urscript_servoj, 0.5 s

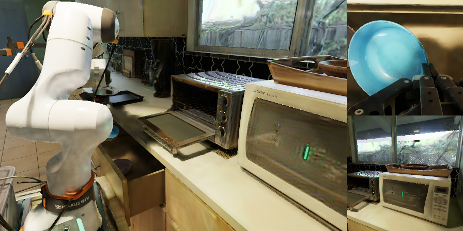R joints 60 27 13 -109 -10 135 71, 187 597 231, -2 -1 -100, -12 99 -1, 3. Camera 20 -596 685, 42 84 -34, 90 -44 0
servoj([1.0447, 0.4744, 0.2311, -1.9078, -0.1797, 2.3607, 1.2430])
rq_move(245)

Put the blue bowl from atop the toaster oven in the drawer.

servoj([1.0664, 0.6213, 0.1876, -1.8922, -0.2435, 2.4969, 1.2807])
rq_move(255)
